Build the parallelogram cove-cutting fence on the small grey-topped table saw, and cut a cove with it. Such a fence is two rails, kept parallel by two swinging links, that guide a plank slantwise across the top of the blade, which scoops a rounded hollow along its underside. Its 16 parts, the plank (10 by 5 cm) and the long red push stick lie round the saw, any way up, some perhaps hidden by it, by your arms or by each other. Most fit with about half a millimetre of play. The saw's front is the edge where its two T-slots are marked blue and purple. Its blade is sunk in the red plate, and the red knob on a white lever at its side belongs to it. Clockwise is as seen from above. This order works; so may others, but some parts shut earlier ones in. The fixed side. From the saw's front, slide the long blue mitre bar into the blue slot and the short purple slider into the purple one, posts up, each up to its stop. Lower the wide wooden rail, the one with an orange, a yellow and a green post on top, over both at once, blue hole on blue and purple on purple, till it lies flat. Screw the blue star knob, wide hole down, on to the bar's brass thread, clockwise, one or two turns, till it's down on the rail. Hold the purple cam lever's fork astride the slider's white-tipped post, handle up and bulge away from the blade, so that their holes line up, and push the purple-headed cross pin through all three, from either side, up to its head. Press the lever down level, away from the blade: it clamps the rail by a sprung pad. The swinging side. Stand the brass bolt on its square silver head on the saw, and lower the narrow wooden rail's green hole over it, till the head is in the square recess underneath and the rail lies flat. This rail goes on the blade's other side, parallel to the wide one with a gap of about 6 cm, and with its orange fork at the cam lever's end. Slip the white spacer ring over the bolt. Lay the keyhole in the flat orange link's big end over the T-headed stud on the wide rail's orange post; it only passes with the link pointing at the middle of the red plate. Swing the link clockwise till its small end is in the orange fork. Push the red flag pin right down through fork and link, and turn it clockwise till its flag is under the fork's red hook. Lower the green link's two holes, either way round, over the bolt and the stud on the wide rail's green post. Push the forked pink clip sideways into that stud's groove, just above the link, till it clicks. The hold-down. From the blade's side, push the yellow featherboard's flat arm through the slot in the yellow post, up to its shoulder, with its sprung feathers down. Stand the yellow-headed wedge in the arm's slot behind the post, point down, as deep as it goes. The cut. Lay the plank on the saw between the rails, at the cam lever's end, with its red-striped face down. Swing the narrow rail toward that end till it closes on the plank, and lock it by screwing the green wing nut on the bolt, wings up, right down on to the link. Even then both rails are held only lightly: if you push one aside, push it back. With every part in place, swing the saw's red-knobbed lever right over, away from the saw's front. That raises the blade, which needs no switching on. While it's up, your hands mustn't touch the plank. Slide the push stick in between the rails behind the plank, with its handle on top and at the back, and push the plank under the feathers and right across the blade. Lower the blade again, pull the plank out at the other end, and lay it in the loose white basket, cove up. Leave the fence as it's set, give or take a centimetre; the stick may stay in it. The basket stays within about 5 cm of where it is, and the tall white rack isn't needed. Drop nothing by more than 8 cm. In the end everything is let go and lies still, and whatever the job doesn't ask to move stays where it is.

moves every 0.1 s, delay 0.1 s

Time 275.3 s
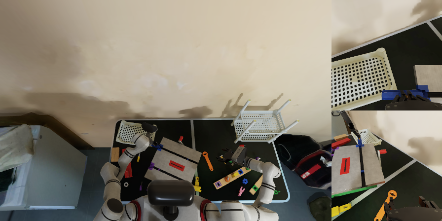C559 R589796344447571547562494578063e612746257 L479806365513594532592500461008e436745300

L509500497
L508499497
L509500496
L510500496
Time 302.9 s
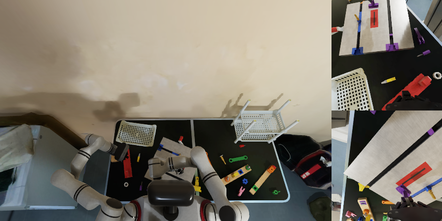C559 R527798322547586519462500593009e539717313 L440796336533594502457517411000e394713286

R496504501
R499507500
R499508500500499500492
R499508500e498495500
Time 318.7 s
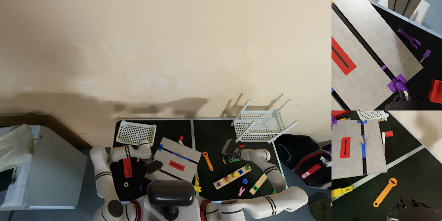C559 R589796343468590530552491585018e628708269 L473807328498600500411499454009e425717312

L504500498
L506500497
L508500496
L509500496
L511500495
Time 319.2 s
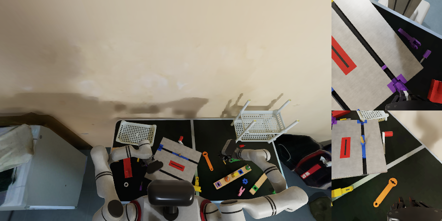C559 R589796343468590530552491585018e628708269 L473807328497600501412498453009e425717312

L513500494
L511500495
L509500496
L508500496
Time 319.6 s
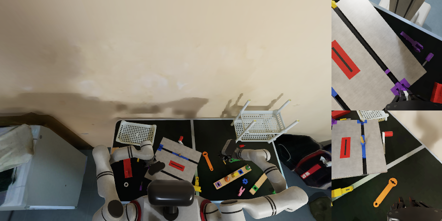C559 R589796343468590530552491585018e628708269 L476807326498600500412499453009e427718313

L508500496
L508500496
L507500497499501499492
L507500497
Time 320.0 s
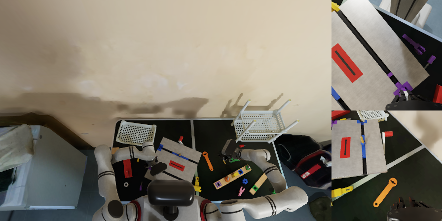C559 R589796343468590530552491585018e628708269 L479807325499600500411499454009e429718314

L507500496
L509500496
L508500496
L506500497
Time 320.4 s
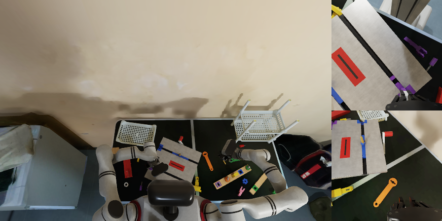C559 R589796343468590530552491585018e628708269 L481807324499600500411499454009e431719314

L505500497
L505500497
L504500498
L503500498
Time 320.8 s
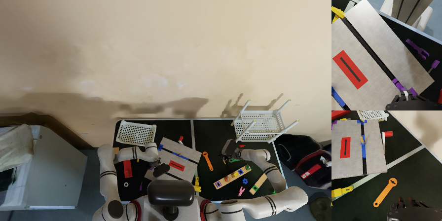C559 R589796343468590530552491585018e628708269 L483807323500600500411499454009e432719314

L503500498
L503500498
L503500499
L503500499
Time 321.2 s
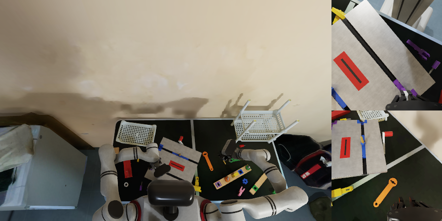C559 R589796343468590530552491585018e628708269 L484807323499600500411499454009e433719315

L503500499
L502500499
L502500499
L503500499
L502500499
L502500499
L503500499
L503500499500500499514
L502500499500500499510
L502500499500500499507
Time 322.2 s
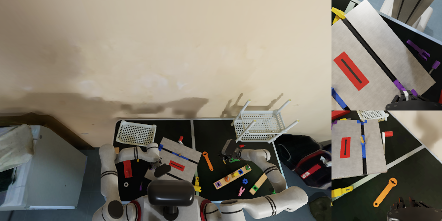C559 R589796343468590530552491585018e628708269 L485807323499600500411499454014e434719315

hold
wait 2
L500490500
L499480500
L500477501
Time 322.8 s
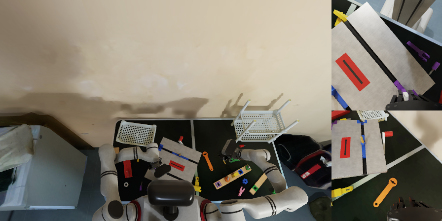C559 R589796343468590530552491585018e628708269 L485805322500600499411500454018e433718315

L499479501
L500488501
L500496501
hold
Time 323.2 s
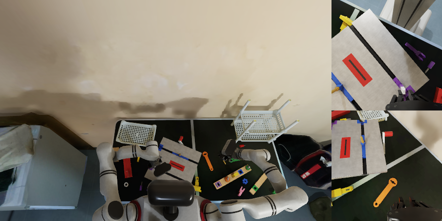C559 R589796343468590530552491585018e627707269 L485798323500600500411500454018e433714316

hold
R504500496496505499500 L497489501501499498500
R508499492491510497500 L495478502503497497500
R516498485490510495507 L483479506506494495500
R521497481491510495507 L474484509507493493500
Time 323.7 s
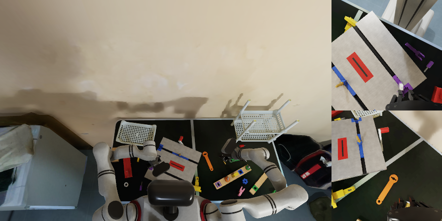C559 R591797341472593525560496580019e627705270 L483793323504600503413505452018e428712314

R525500475491510495511 L466493512506493493500
R524500475492509496507 L466498512505493494500
R525501474493509496509 L464502511505494495500
R524502474493509496505 L465503511505495495500
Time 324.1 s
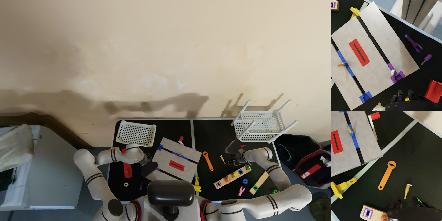C559 R600796333481596518571501571031e628700269 L471790327512599512418516445018e411710305

R524504474493509495508 L465505511504494495500e463507463
R523505475493509495506 L466506511503494495500e467508461
R524507475493509495505 L466508510503494494500
R522509477493509495500 L467508510503494494500
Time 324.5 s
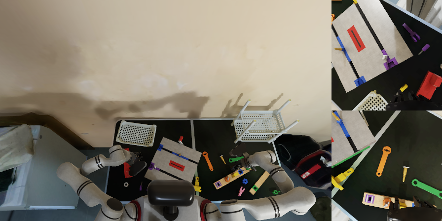C559 R609798323489599511580502560039e628696266 L458792331518597519423526442018e397712291

R515506485495506497500 L477505505502495497500
R510508490496506497500 L483504504502496497500
R508511492496507496500 L485504506503497496500
R507511493496505496500 L482505505502496496500
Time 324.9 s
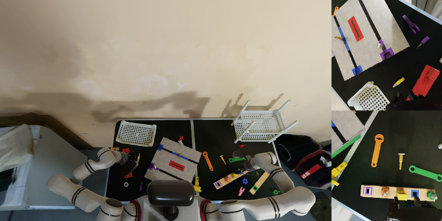C559 R615802317495600505586502551040e628696266 L449794334522594524427532439018e391713280

R505508496497504497500 L486504504501497497500
R504506497498503498500e500509501 L491503503501497498500
R502506498e500509500 L493502502502497497500
R501507498499501499500 L493502502502497497500
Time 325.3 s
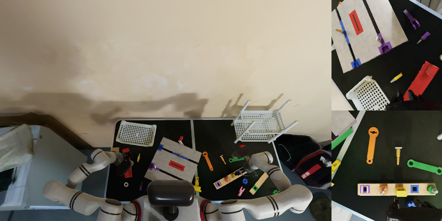C559 R617805316499600502588500547040e628699268 L444796335525593527431537437018e389713273

R501508498 L493502502502497497500
R500507501500501500500 L493501503502497496500
R500507501 L493502502502497496500
R501506501500501499500 L493502502502497497500
